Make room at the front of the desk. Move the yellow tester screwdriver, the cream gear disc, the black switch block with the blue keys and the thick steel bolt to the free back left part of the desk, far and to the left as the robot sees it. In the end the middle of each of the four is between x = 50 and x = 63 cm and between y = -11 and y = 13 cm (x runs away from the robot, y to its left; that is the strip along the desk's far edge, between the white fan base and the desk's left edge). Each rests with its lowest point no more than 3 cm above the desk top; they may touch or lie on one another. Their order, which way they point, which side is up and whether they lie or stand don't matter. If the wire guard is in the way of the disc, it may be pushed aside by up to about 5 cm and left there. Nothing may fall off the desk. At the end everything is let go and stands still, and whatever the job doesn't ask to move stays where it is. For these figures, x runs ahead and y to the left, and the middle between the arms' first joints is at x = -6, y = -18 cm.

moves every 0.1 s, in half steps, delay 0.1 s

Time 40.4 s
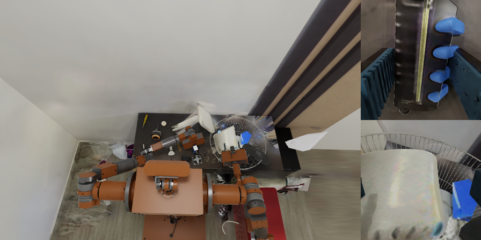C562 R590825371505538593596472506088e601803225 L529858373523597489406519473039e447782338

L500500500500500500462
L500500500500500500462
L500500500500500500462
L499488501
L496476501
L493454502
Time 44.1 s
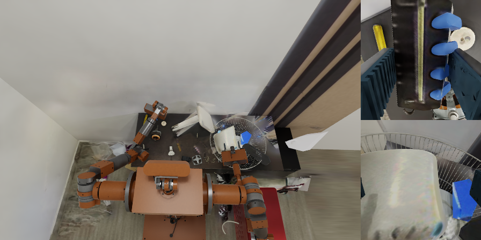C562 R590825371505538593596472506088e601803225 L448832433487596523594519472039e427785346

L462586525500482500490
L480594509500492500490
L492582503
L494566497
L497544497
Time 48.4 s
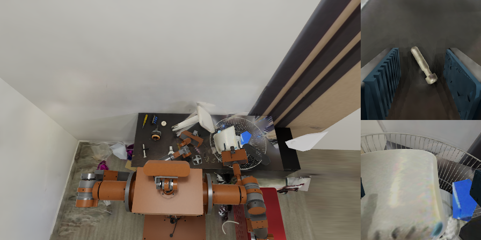C562 R590825371505538593596472506088e601803225 L533855403541573555585493447034e442803311

L503516508500500500488
L501510504500500500488
L501504501500500500472e492498514
L501500501500500500476e492498514
L500498503501500501486
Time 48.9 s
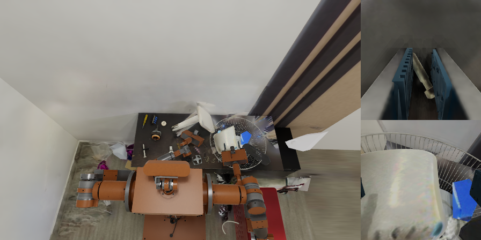C562 R590825371505538593596472506088e601803225 L534858404541573555584493447006e441801315

L500500500500500500495
L500502500500500500495
L500500500500500500495
L497490494
L493480490
L479466490
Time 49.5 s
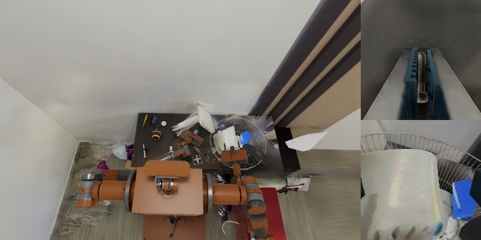C562 R590825371505538593596472506088e601803225 L533856403540573555585493447006e440802314

L464454491
L472466495
L480480497
L490490499
hold
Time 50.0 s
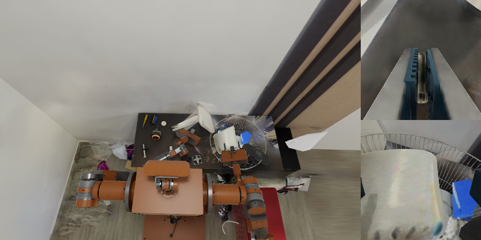C562 R590825371505538593596472506088e601803225 L526849402540573555585493447006e436805313

hold
hold
L494486503
L490470507
L480438514500498500495
L469410520
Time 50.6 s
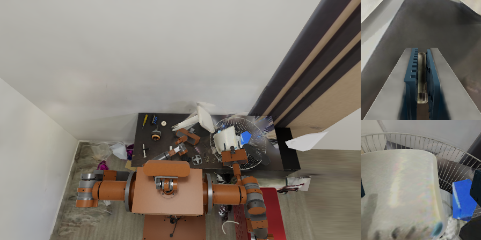C562 R590825371505538593596472506088e601803225 L523842403540574554585493448006e434805314

L450404535501496499495
L431410548501494499495
L412440559501492499495
L399468567501490499495
L391488570501490501495e437502539
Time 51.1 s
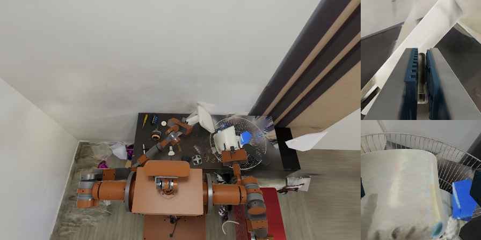C562 R590825371505538593596472506088e601803225 L504822416537573557588492453006e427804323

L391496570501490501495e436500538
L389500571501490501495
L391502570500492500495
L394520567500492500495
L398536565501490501495
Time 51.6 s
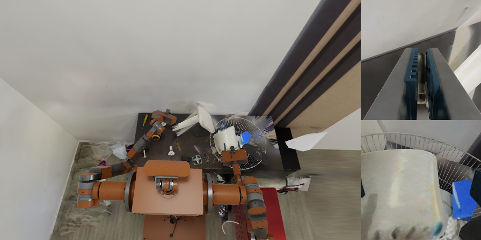C562 R590825371505538593596472506088e601803225 L475823435533572561591492460006e411804330

L417572551500492503495
L436600538
L458600523
L471596513
L483578506
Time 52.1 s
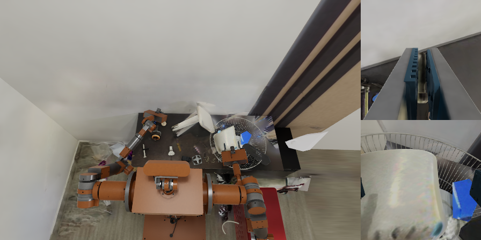C562 R590825371505538593596472506088e601803225 L460846445530572562593493463006e402805330

L493562502e510506487
L499544499e513504490
L501526499
L500512500499498499517
L500502500500498500517
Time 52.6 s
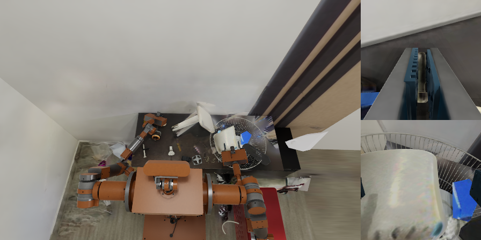C562 R590825371505538593596472506088e601803225 L459857445530573562593493464012e403806328

L500500500500500500510
hold
hold
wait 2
L500482500
L500464500
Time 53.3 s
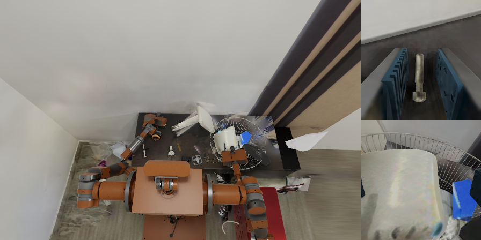C562 R590825371505538593596472506088e601803225 L458857444529574561593493464022e402806328

L488434478497500503524
L477408455493500510524
L471406441490502513540
L468410433489502511534
L477438455493500507533
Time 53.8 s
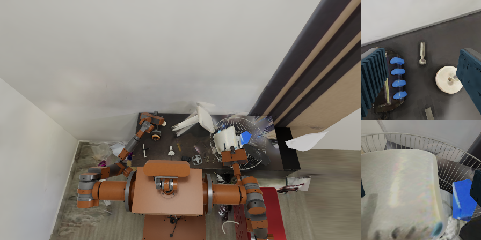C562 R590825371505538593596472506088e601803225 L451835431522581554593498464067e400806328

L488462475497500506521
L493482487499500504508
L500496500
L500500500
hold
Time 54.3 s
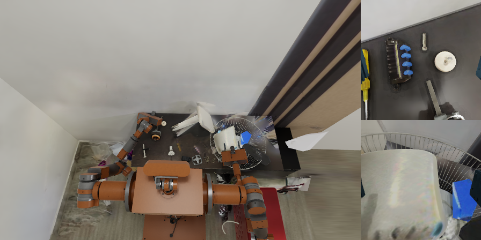C562 R590825371505538593596472506088e601803225 L450830428521582554593500464088e399806329

hold
hold
hold
hold
hold
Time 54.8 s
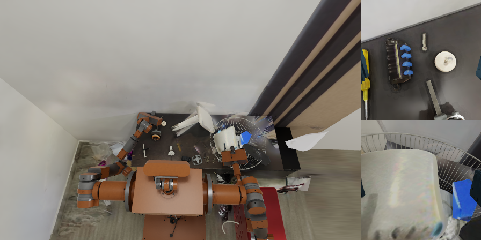C562 R590825371505538593596472506088e601803225 L450830428521582554593500464088e399806329

hold
hold
hold
hold
hold
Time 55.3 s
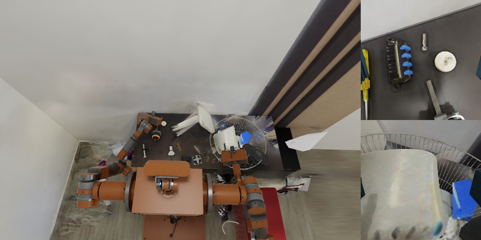C562 R590825371505538593596472506088e601803225 L450830428521582554593500464088e399806329

done
